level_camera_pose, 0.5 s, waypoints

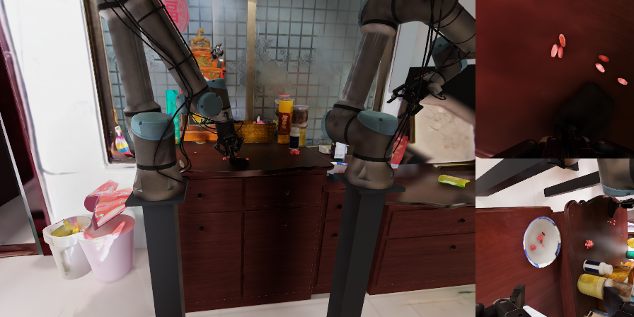R 725 121 1140, -74 67 6, -67 -74 6, 88. L -20 306 954, 20 98 9, 90 -22 37, 9. Camera 445, 0 30 95, 100 -1 0
R681530535426567506433426506088 L495577489520598509590478537009

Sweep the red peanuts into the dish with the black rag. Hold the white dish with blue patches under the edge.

L484577489521598508591478534000
